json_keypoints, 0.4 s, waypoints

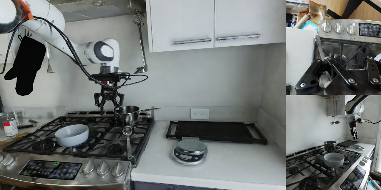R 539 40 265, -27 -10 -96, -51 86 5, 61. Camera 5 -628 545, 74 63 -23, 63 -77 -8
{"arm": {"points": [571.4, 52.3, 379.9, 559.2, 5.2, 263.0, 517.9, 74.7, 267.3]}}

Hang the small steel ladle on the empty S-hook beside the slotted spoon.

{"arm": {"points": [641.2, 48.6, 302.0, 630.4, -9.0, 191.4, 581.8, 42.8, 192.0]}}
